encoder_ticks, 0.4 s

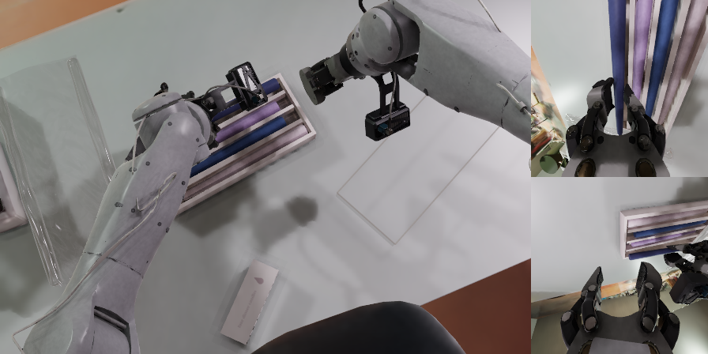R joints 9 -62 -32 -59 -142 -5 -50, 548 -175 122, 11 32 -94, -21 93 30, 61. L joints 27 -87 -29 -46 71 -37 -47, 564 18 58, 31 -23 -92, -94 -19 -27, 16. Camera 192 33 1288, 20 -6 -98, -29 -96 0
2154,1347,1680,1381,437,1989,1480,61,2359,1058,1718,1530,2859,1629,1517,16

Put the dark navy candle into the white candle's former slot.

2154,1347,1680,1381,437,1989,1480,60,2337,1003,1736,1614,2877,1628,1525,0
